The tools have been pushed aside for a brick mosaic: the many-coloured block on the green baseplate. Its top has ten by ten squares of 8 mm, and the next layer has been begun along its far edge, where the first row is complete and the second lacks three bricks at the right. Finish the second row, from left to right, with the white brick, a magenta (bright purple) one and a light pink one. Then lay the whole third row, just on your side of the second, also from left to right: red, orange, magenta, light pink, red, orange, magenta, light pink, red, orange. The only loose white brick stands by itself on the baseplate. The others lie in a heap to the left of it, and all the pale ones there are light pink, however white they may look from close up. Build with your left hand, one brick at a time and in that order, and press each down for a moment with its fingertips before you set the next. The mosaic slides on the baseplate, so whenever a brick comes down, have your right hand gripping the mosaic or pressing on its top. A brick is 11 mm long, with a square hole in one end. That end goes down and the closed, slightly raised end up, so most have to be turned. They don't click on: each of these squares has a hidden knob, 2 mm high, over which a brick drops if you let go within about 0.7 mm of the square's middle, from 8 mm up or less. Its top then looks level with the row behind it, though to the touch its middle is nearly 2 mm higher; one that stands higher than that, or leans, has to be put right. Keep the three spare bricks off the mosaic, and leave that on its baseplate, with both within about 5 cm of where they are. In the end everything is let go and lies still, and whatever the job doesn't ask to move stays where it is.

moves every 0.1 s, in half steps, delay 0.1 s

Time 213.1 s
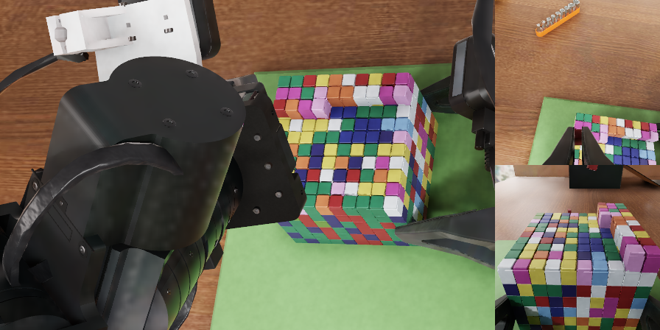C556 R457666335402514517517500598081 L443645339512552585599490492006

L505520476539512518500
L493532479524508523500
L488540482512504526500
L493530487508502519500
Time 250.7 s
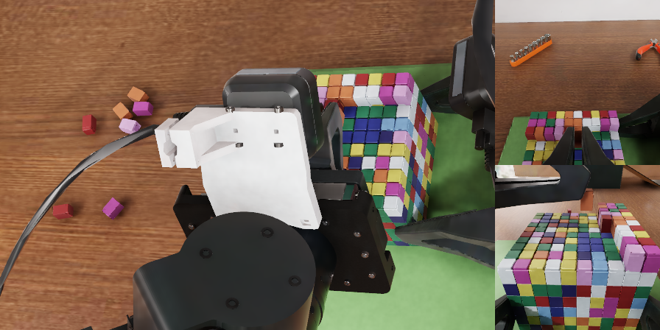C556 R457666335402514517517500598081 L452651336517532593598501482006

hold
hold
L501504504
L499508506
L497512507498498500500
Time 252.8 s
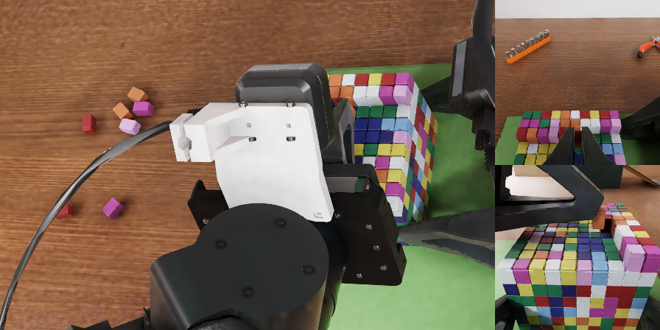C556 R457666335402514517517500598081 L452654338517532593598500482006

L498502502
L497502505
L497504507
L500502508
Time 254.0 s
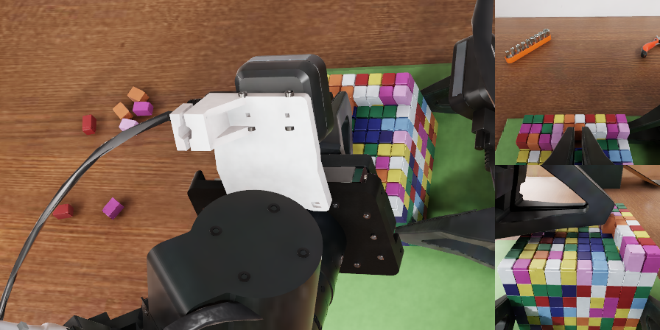C556 R457666335402514517517500598081 L452655340517533593598500482006

hold
hold
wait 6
L500500500500500500526
L500500500500500500526
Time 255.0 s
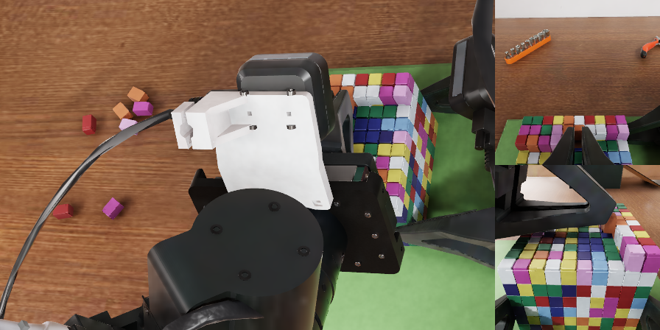C556 R457666335402514517517500598081 L452655340517532593598500482012

L500500500500500500514
hold
hold
hold
L500496500500500500469
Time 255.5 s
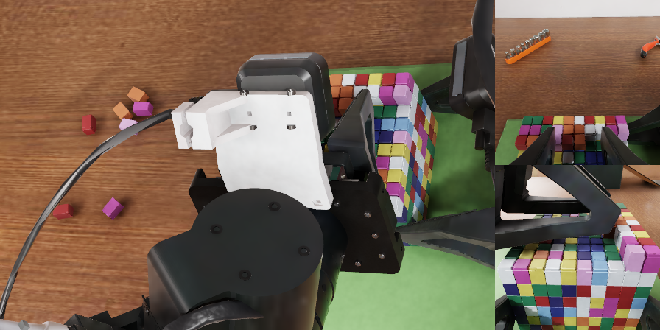C556 R457666335402514517517500598081 L452655340517532593598500482031

L500494500500500500469
L500494502500500500490
L503494505
L503496505
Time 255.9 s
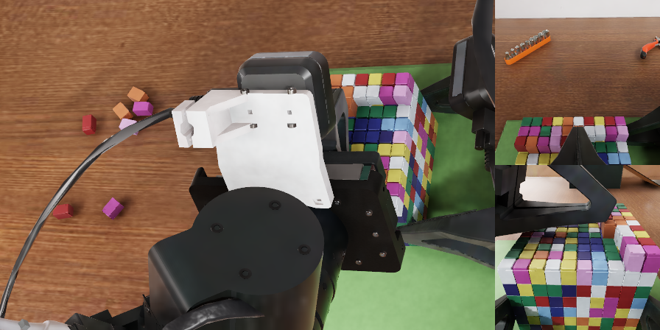C556 R457666335402514517517500598081 L452654340517532593598500482000

L503498505
L500504502
L502510500
L500516498497502505500
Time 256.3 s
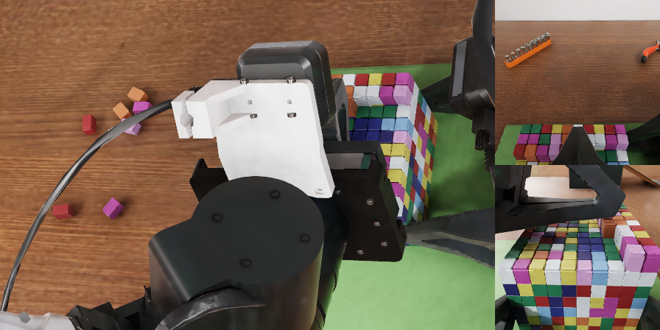C556 R457666335402514517517500598081 L452654341516532593598500483000

L499518496495502505500
L499512496497502505500
L499512496
L499512496
L499512496
L499512494
L499512494
L499510494
L499510494
L499510496
L499510496
L499510496
L499510496
L503466497503502493500
L510422498511502483500
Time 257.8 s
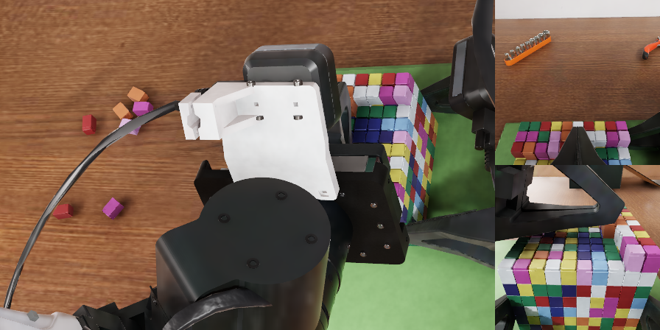C556 R457666335402514517517500598081 L452655341516533593598501483000

L507406496510502481500
L503402497508500482500
L489432498499492488500
L482452504492486490500
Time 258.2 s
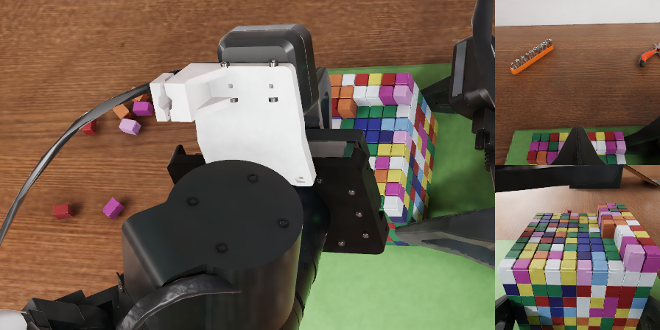C556 R457666335402514517517500598081 L451648340516535592598504482000

L473462506485478487500
L465460508480470484500
L460458513481464478500
L461456519481460471500
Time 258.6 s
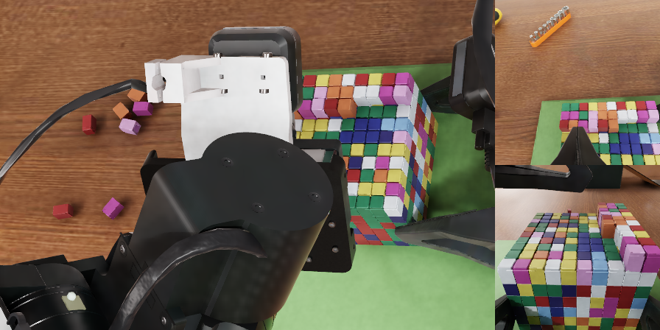C556 R457666335402514517517500598081 L444652337503551586598513488000

L463456518481460469500
L467454516482460467500
L471452517484460465500
L471456517486460464500
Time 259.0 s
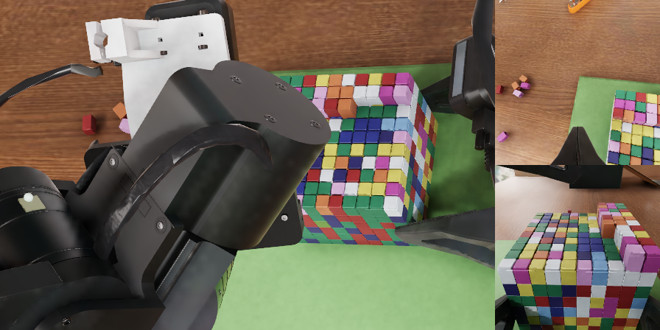C556 R457666335402514517517500598081 L434652337486566574599515505000

L471462517484460465500
L471466515484462467500
L475472516484462467500
L474478514482464467500
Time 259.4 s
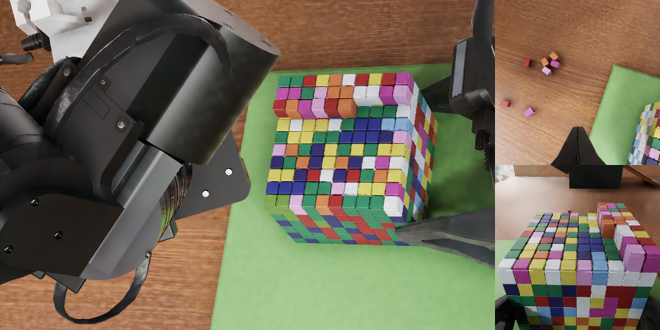C556 R457666335402514517517500598081 L426651337478578558597511522000

L476488513480464467500
L476496513479464470500
L478504513479464472500
L478508513479466472500
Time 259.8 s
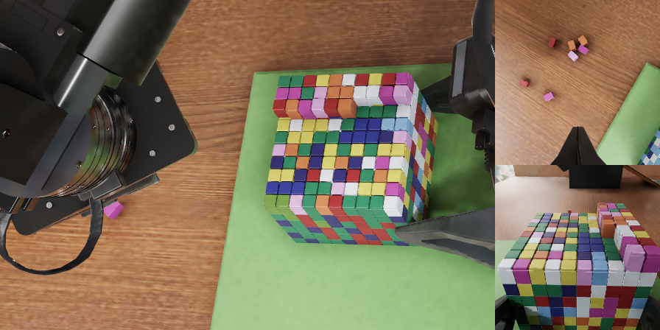C556 R457666335402514517517500598081 L419652337476589540592507539000

L480510513481466469500
L482514512481466469500
L484520512481466469500
L487524513481466469500
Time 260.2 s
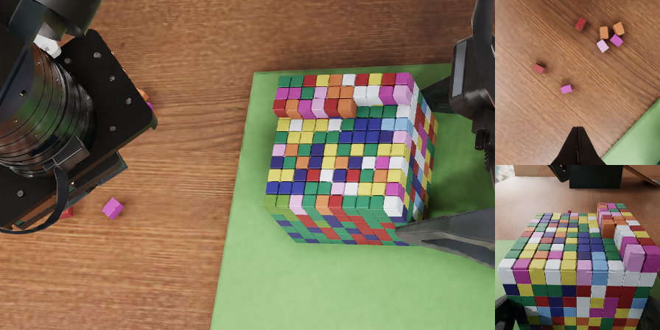C556 R457666335402514517517500598081 L412657337481597518583506555000

L487524513483468471500
L491520514488470472500
L495512515492476475500
L498508517496480480500
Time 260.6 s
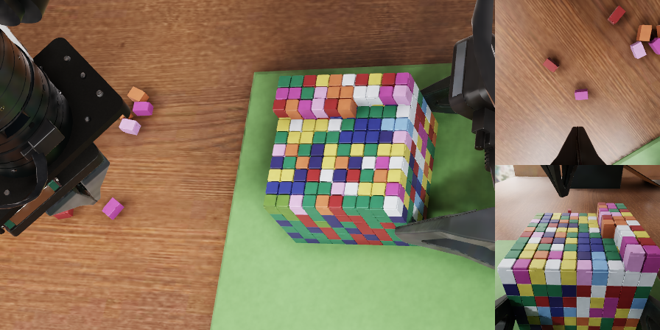C556 R457666335402514517517500598081 L409663337490599504576505565000

L500504518498482484500
L500502518501484485500
L500500520503486487500
L500500520506488490500
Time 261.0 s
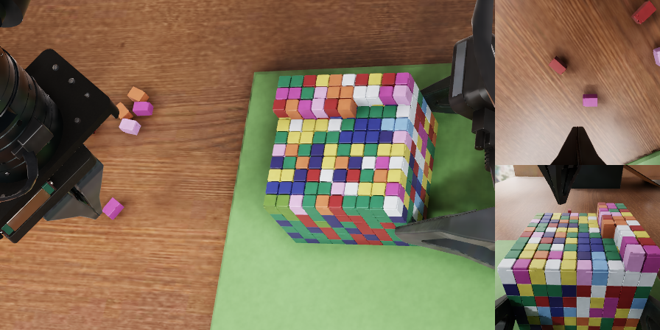C556 R457666335402514517517500598081 L407666336497600497571504571000

L503504522507490494500
L502506520507492496500
L500504518507492496500
L500498516507494496500
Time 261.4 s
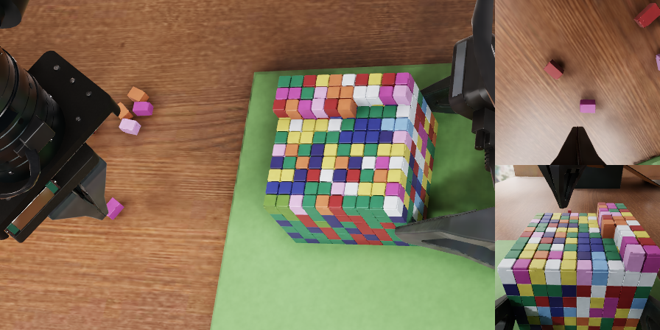C556 R457666335402514517517500598081 L408668337499600496570503571000

L499496515508494498500
L499496513508494498500
L499496513506494499500
L498496511506494499500
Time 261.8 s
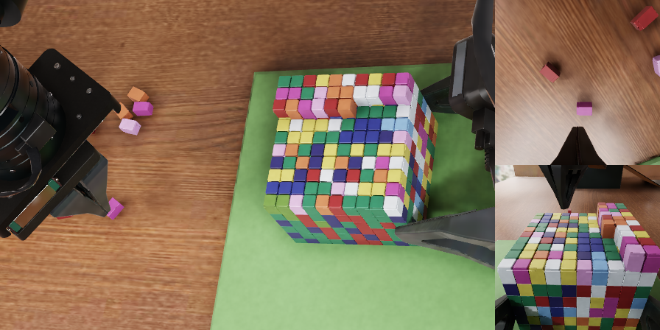C556 R457666335402514517517500598081 L408668338500600497569502572000

L498496509504494499500
L497496507
L499496504
L498496502
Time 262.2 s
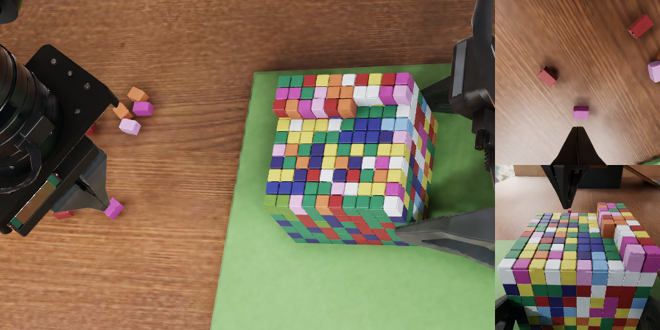C556 R457666335402514517517500598081 L407668338500600498568501573000

hold
hold
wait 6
L502502502502502500528
L504510501500504502528
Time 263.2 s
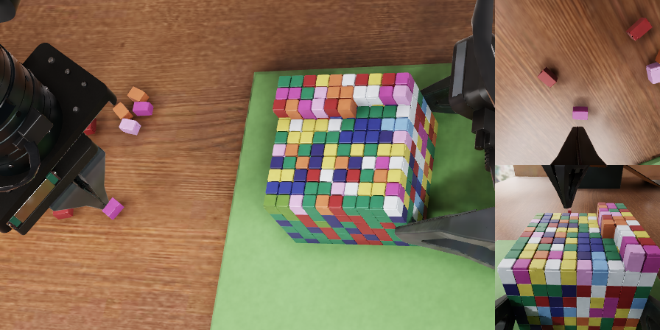C556 R457666335402514517517500598081 L407667339501600499567500574011

L503512497500504502517
L501516494
L500520492497504503500
L501522494497504503500
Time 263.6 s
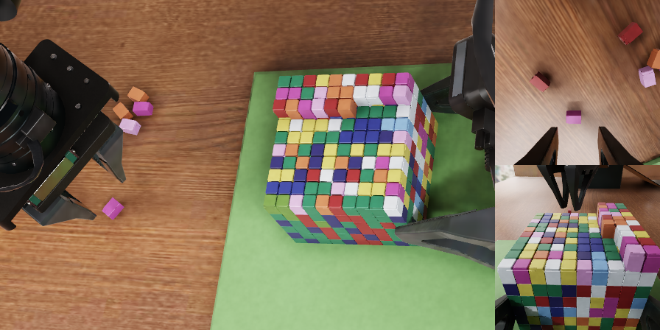C556 R457666335402514517517500598081 L408668340501600501567498574028

L500524492497504503500
L500526490495504503500
L499528488493504504500
L499526488493504504500
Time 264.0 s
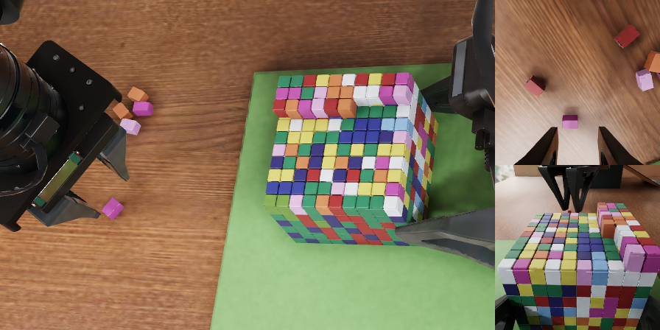C556 R457666335402514517517500598081 L408669341502600503567496574028

L499528486491504504500
L499526486491504504500
L499524488491504504500
L499522488493504504500
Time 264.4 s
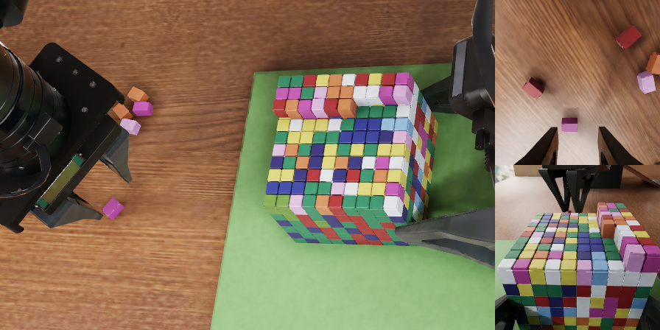C556 R457666335402514517517500598081 L408670340502600503567497574028

L500522490493504504500
L500516490495504503500
L499510494
L499504496
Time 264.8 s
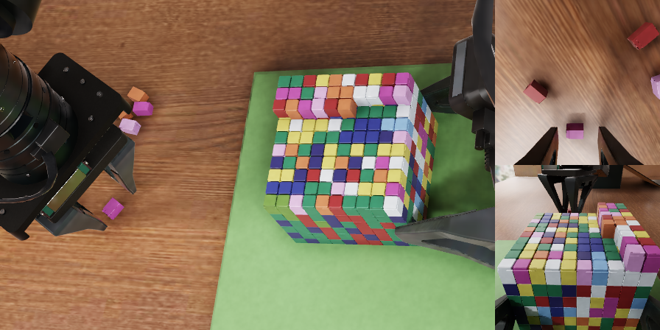C556 R457666335402514517517500598081 L408672339501600500567500574028

hold
hold
hold
hold
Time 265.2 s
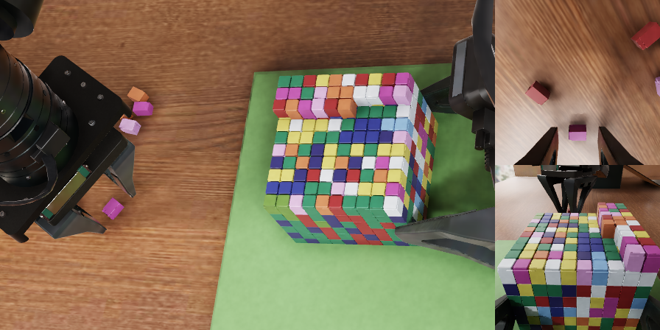C556 R457666335402514517517500598081 L407672339500600500568500573028

L500500500500500500479
L500500500500500500479
L500500500500500500492
hold
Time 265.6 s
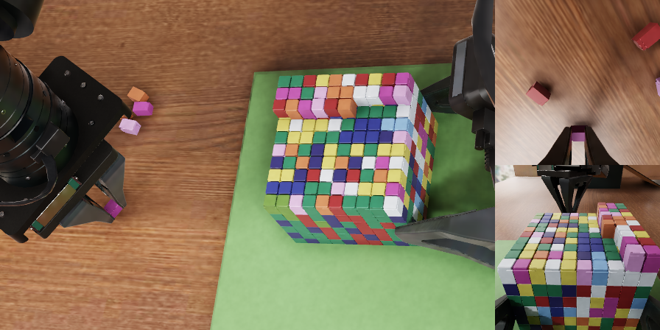C556 R457666335402514517517500598081 L407672339500600500568500573010

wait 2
L502470508508500498500
L505440515516500497500
L505432515516500497500
L506430517516500497500
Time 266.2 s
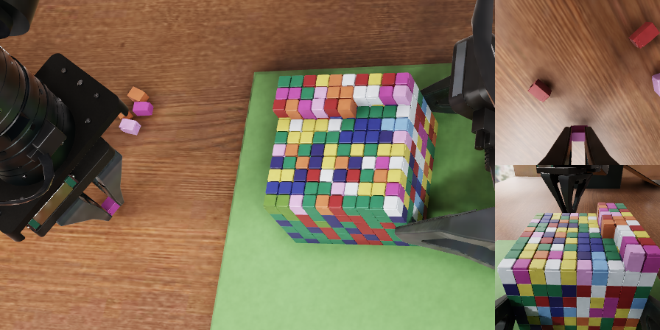C556 R457666335402514517517500598081 L407670339500600501568499573010

L502466510504508499500
L504490507498514500500
L504500507496518501500
L504498509498558502500
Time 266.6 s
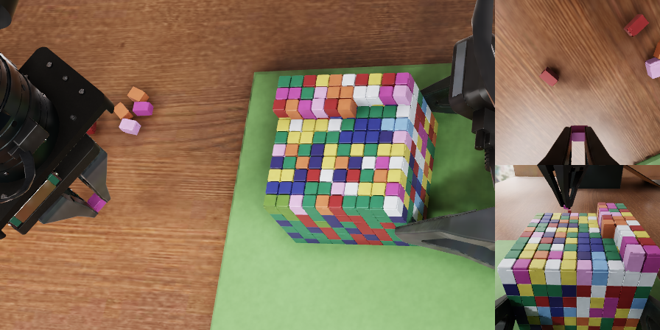C556 R457666335402514517517500598081 L407668337500600500572500570010

L505492513500598502500
L506486517504630499500
L506484517504646499500
L506484517504654499500
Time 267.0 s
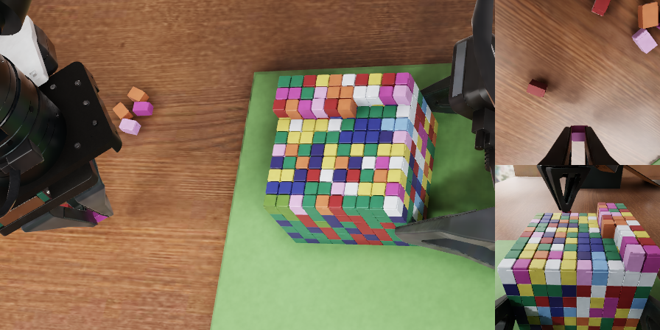C556 R457666335402514517517500598081 L407669336499600498594502533010

L506484517504658499500
L506484517504660499500
L506484517506662499500
L506484519506662499500
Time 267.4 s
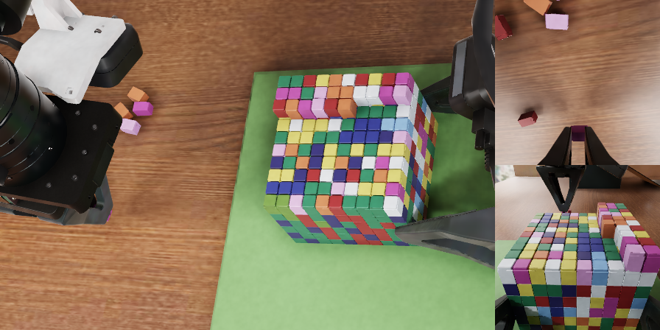C556 R457666335402514517517500598081 L406669336498600498591501459010

L506484517504662501500
L506484517504662501500
L506484517504662499500
L508494517503618497500
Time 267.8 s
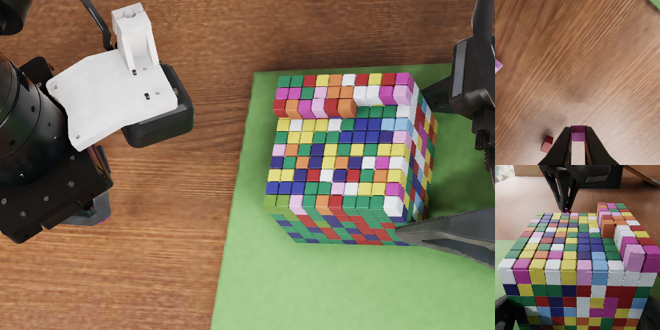C556 R457666335402514517517500598081 L405669336498600499526500403010

L508500517503574497500
L508506517503536497500
L507506515503518497500
L506508509503510495500
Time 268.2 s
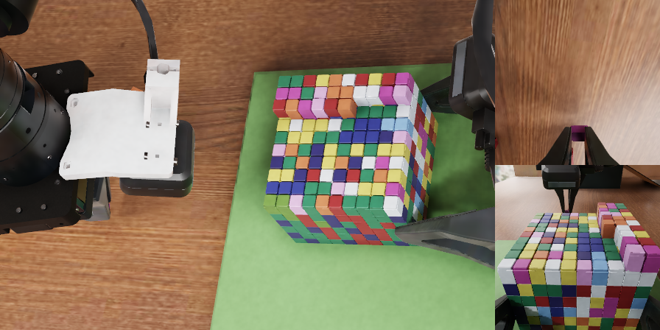C556 R457666335402514517517500598081 L405670337497600500497500400010

L506510507501506496500
L504510501
L503510497
L504506499
